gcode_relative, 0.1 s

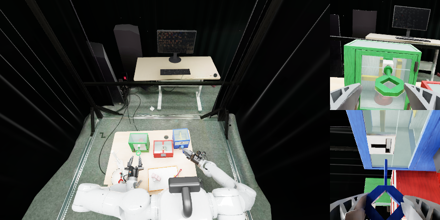R 423 -94 120, 64 77 0, 0 0 -100, 40. L 363 304 180, 100 -5 -7, -5 -100 9, 48. Camera -57 72 1274, 64 -1 -77, -3 -100 -1

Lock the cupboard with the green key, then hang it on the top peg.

T1 G91 G1 X0.0 Y0.0 Z0.0 A0.0 B0.0 C0.0 S0.0
T2 G91 G1 X-0.2 Y-1.3 Z-1.8 A0.0 B-0.5 C0.2 S56.1
